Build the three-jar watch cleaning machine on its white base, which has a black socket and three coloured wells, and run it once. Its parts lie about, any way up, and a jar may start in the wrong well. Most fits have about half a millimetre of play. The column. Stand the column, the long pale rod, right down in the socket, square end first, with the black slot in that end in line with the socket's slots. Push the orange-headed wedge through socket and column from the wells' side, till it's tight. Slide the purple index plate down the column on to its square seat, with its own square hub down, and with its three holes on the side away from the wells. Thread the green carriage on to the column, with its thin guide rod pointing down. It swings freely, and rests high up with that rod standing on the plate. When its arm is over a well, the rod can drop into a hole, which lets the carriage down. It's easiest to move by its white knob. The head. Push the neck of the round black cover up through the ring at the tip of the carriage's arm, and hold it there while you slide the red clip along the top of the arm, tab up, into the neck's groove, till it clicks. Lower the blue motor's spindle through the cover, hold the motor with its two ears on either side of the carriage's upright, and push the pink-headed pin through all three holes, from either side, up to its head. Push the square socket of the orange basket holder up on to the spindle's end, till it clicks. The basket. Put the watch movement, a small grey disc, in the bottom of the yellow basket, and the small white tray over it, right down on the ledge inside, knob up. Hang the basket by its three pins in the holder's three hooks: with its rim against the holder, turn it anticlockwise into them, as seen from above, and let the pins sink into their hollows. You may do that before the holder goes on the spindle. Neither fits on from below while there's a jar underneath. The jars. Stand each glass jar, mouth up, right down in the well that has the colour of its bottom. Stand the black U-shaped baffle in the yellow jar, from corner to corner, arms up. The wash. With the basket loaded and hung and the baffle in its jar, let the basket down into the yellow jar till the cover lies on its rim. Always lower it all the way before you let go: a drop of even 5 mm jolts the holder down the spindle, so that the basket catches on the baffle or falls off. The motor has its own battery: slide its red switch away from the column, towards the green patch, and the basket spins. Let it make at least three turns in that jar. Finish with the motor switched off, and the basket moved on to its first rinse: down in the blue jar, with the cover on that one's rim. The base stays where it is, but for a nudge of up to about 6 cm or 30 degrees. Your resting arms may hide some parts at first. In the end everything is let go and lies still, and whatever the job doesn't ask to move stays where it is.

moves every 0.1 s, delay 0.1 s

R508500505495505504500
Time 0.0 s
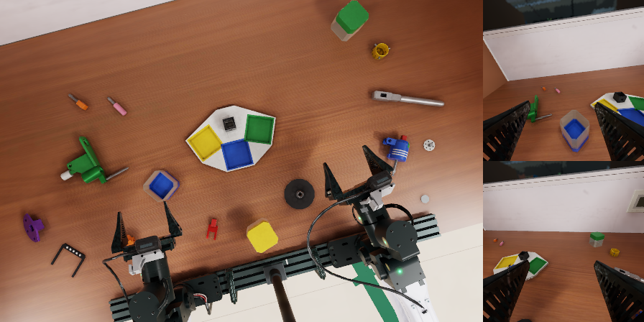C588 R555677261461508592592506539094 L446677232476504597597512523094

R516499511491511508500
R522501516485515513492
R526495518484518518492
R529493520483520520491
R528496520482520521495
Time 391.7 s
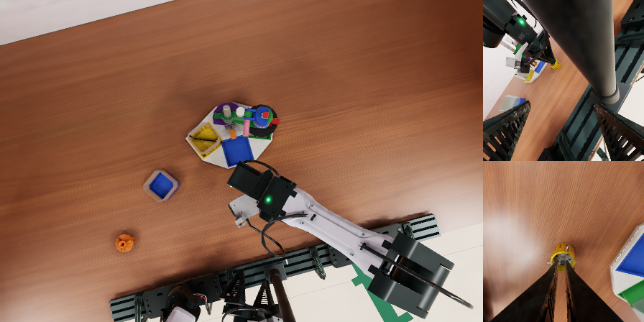C588 R515716235495600496449501586011 L507702188521544587567559454094

R486439529504509516519
R487432536502514519519
R487425541502516522526
R486422540502516523518
R486427539500516522518
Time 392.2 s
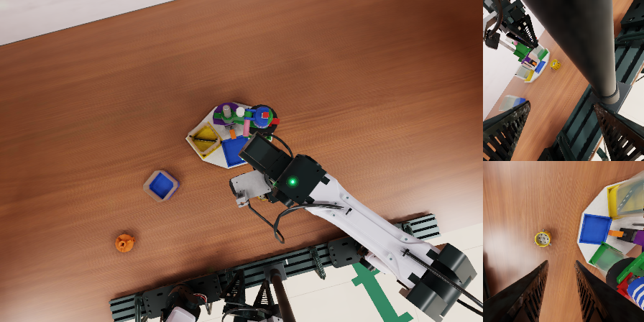C588 R513695249480598500465493593043 L507702188521544587567559454094

R486432539498517520511
R487432539498517520505
R486432539498517521500
R487450546494517523500
R486465554491517524500
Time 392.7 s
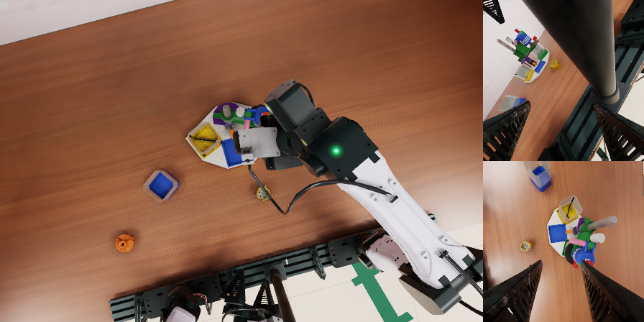C588 R509670267457590508490486599057 L507702188521544587567559454094

R486497544488513519500
R484517529487509514500
R483518509490503509500
R485515500493501506500
R490507496495500504500
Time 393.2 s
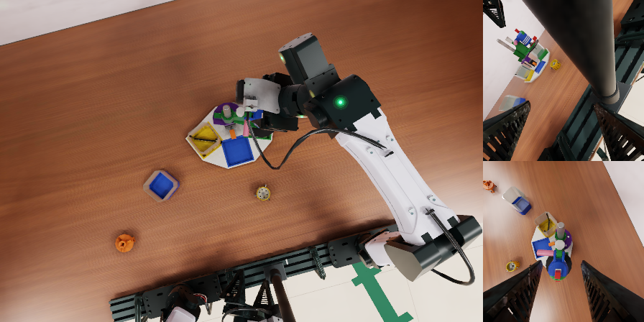C588 R505672284443582507506495600057 L507702188521544587567559454094

R493502495496500503500
R495499496497500502500
R495499496
R495500496
R496499497
R496500497
R496500497
R496500497
R496499497
R496499497
R497499497
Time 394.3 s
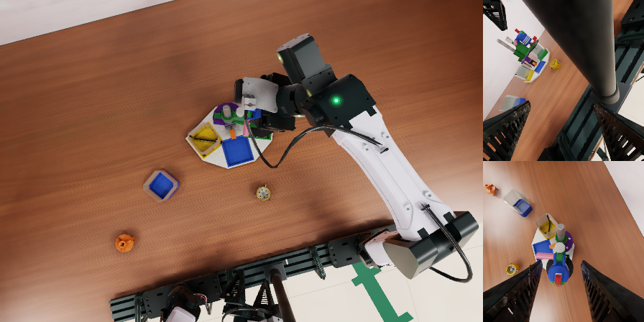C588 R504673284441581506506498600057 L507702188521544587567559454094

R497499498
R497499498
R497499498
R497499498
R497499498
R498499498
R498499499
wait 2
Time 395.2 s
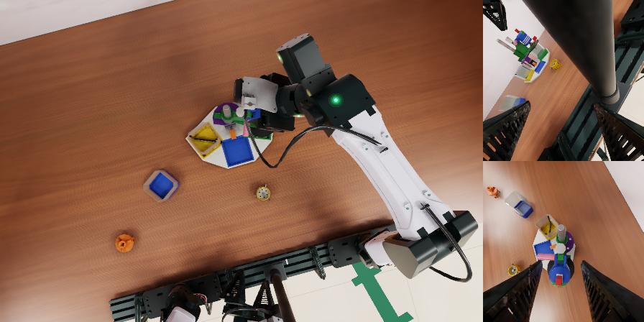C588 R504673283441580505507499600057 L507702188521544587567559454094

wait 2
R493508500501500500487
R486517500501501500487
R485523498499501499493
R488525497498501498500
R491521499
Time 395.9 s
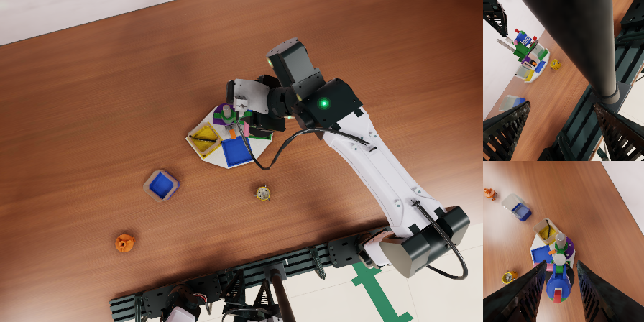C588 R499677284439579506507498600044 L507702188521544587567559454094

R492518499499501498500
R496512498
R499508499
R502505500
R502504501
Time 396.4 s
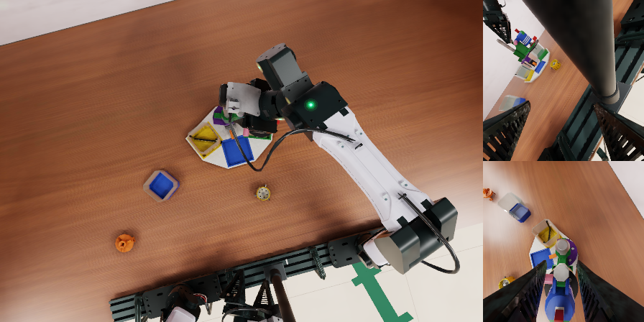C588 R496681283439579504507500600044 L507702188521544587567559454094

R502504501
R502504501
R502504500
R502504501
R502503501
R502503500
R501503500
R501503500
R501503501
R502503501
R502503501
R502503501
R502503501
R502503501
R502503501
R502503501
R501502501
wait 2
R500500500500500500471
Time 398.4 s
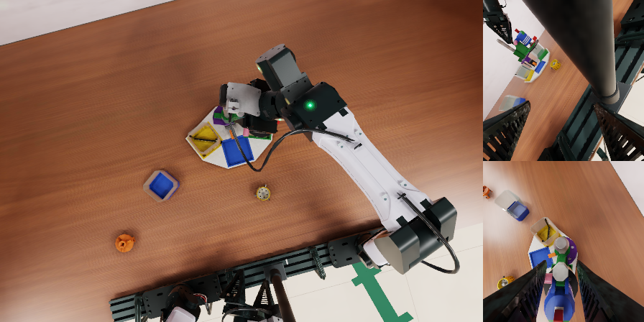C588 R496682283440580505507499600044 L507702188521544587567559454094

R500500500500500500471
R500500500500500500487
hold
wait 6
R494468504505498506500
R488436508510497513500
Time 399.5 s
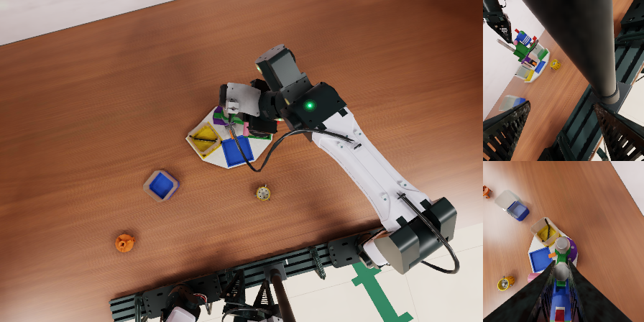C588 R496682283440580505507500600018 L507702188521544587567559454094

R488432509510497512500
R489435508508497512500
R490437506508497511500
R491437505508497511500
R491436504508496511500
